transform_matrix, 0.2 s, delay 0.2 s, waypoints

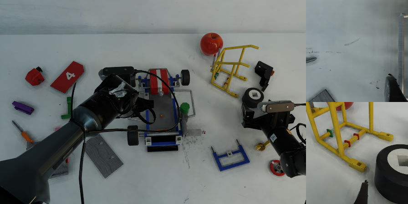R 490 -299 31, 92 9 -38, 10 -100 0, 75. L 444 92 91, 38 2 -92, 5 -100 0, 22. Camera 97 23 684, 53 0 -85, -1 -100 0
right matrix: 0.375 0.097 0.922 0.490 0.034 -0.995 0.091 -0.299 0.926 -0.003 -0.377 0.031; gripper: 0.075
left matrix: 0.923 0.050 0.381 0.444 0.047 -0.999 0.018 0.092 0.382 0.001 -0.924 0.091; gripper: 0.022

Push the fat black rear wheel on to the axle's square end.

right matrix: 0.367 0.133 0.921 0.512 0.049 -0.991 0.124 -0.296 0.929 0.000 -0.370 0.023; gripper: 0.074
left matrix: 0.923 0.053 0.381 0.445 0.050 -0.999 0.020 0.091 0.381 0.001 -0.925 0.091
